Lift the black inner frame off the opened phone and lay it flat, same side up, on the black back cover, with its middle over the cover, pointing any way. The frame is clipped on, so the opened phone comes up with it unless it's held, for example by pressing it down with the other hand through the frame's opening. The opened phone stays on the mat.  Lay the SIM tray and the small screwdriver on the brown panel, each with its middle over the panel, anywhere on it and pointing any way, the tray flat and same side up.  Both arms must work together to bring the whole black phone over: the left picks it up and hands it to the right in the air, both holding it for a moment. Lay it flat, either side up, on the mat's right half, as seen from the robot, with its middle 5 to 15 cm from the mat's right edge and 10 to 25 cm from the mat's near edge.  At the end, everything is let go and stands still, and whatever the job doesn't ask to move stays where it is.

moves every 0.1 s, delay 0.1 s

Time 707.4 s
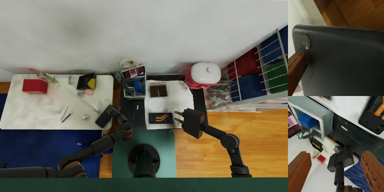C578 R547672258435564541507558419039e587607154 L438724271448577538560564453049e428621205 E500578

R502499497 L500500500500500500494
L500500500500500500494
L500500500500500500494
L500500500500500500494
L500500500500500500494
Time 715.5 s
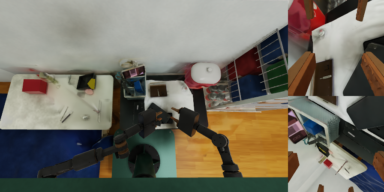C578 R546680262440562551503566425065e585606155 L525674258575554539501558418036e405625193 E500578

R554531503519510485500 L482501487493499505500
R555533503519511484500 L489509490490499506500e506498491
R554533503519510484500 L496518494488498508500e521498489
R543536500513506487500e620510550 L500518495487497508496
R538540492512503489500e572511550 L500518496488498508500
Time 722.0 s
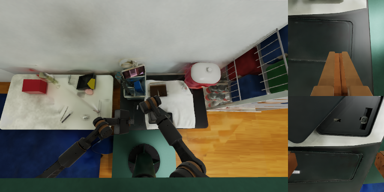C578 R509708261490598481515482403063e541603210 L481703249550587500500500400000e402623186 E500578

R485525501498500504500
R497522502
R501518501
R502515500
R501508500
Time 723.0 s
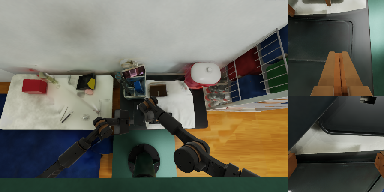C578 R503721261485596478516481403063e547606224 L481703249550587500500500400000e402623186 E500578

R500502500
R500502500
R500502499
R500502500
R500500500
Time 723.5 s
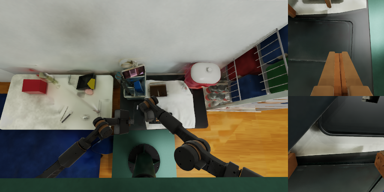C578 R503722261484596477515480403063e547606225 L481703249550587500500500400000e402623186 E500578

R500500500
hold
hold
R500498500
R500495500
R500496500
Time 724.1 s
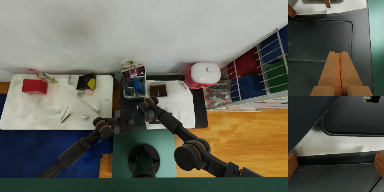C578 R503722261484596478514480403063e547606225 L481703249550587500500500400000e402623186 E500578

hold
hold
hold
R507501502
R514501503
R517501504
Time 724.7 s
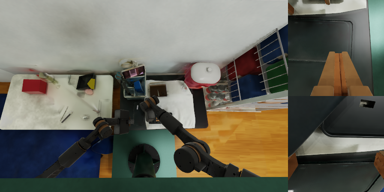C578 R505721262484596478515480403063e547606223 L481703249550587500500500400000e402623186 E500578

R518501505
R518500506
R517500507
R517501507
R518500506
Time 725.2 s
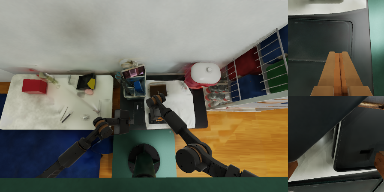C578 R514721265484596478515480403063e549608221 L481703249550587500500500400000e402623186 E500578

R518500505
R518501506
R518501506
R519500505e511507497
R518500504e512507496
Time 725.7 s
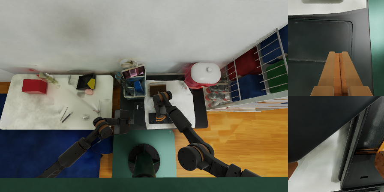C578 R523721268484596478515480403063e553610221 L481703249550587500500500400000e402623186 E500578

R520501505
R519500504
R517500503501501500500
R509501501
R503501500
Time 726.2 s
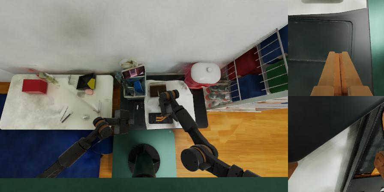C578 R532721270484596479514481403063e557613220 L481703249550587500500500400000e402623186 E500578

R500500499
hold
hold
hold
hold
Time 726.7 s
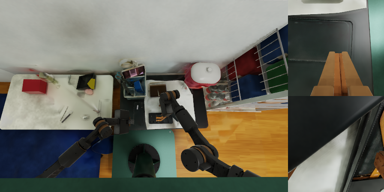C578 R533721270484596479514481403063e557613219 L481703249550587500500500400000e403623187 E500578

L512504503
L525508506
L540511510500500499500
L549513512500500498500
L551513513
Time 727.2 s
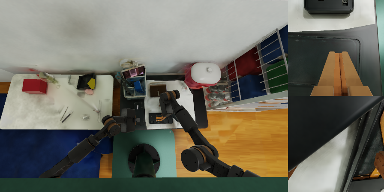C578 R533721270484596479514481403063e557613219 L493707252551586500500500400000e411624192 E500578

L550513514500500498500
L538516510
L525519506
L514517502
L509514501
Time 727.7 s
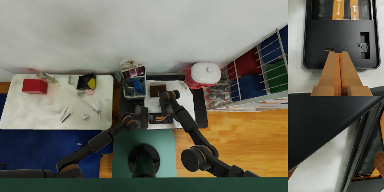C578 R533721270484596479514481403063e557613219 L513716256553585500500500400000e426622204 E500578

L504508500
hold
hold
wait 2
L499501501
L499503501
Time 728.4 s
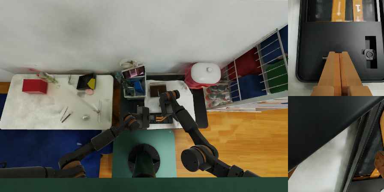C578 R533721270484596479514481403063e557613219 L514719256553585500500500400000e428621206 E500578

L499503502
hold
hold
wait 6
R507500501499500499500 L501500500
R513500501498500499500
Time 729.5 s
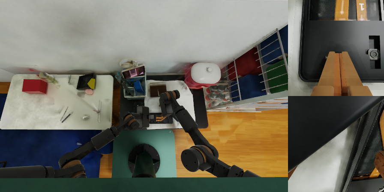C578 R533721269484596478514480403063e557613219 L514720257553585500501500400000e428621207 E500578

R516500501
R516500501498500500500 L500501500
R516500501
R516500501
R516500501
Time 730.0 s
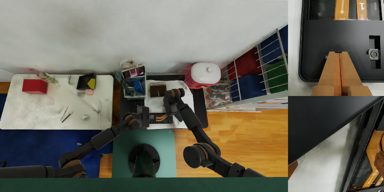C578 R541721270485596476514478404063e560614221 L514720257553585500501500400000e428621207 E500578

R516500500
R515500500
R515501500499501500500
R509500500
R503500500
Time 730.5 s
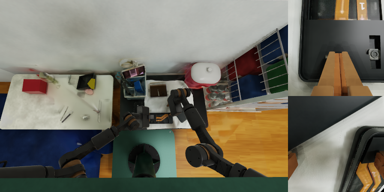C578 R549721270484596475513477404063e563616220 L514720257553585500501500400000e428621207 E500578

hold
hold
R505500500
R511500500
R512500501
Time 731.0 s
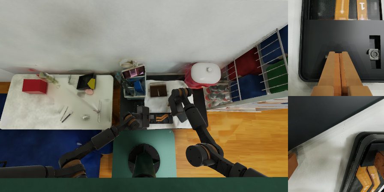C578 R550721270484595475513477404063e563616220 L514720257553585500501500400000e428621207 E500578

R512501500
R504489498 L500491499499500500514
R496478497 L501482499499500500505
R482481487506503506475 L514485489500500503507
R474487477511507511475 L525492479500500506505
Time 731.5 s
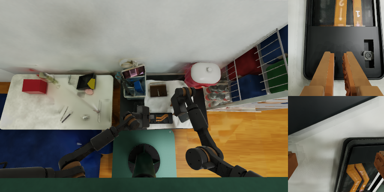C578 R552716269483596477513479403058e562616215 L515716256551586500501500400007e430621205 E500578

R472494468511509513460 L532496474499501506516
R472499468512509514466 L532499474500501506511
R480509475508507510467 L522506482500500504508
R488516483504505506478 L513513488499500502500
R495517493502502503490 L505515496
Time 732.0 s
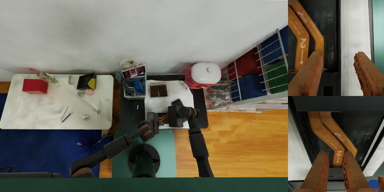C578 R539716256461592499501499400005e555611191 L528717245543590499500499400025e442616203 E500578

R500516497 L502513500
R501509500 L500507502
R500502500
hold
hold
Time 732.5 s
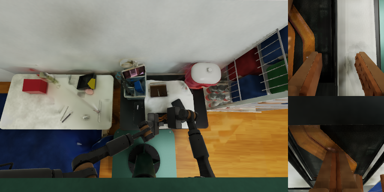C578 R539721255460592500500500400000e556612191 L528721244542591499500499400026e444615207 E500578

hold
R500502500
R500503500
R500504500
R500503500
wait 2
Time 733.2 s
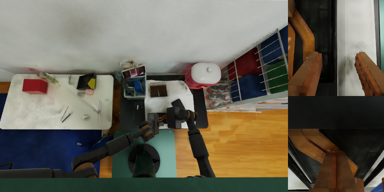C578 R538722255459591500501500400000e557613191 L528721244542591499500499400026e444615207 E500578

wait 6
L501501500
L501502500
L500502500
L500500500
hold
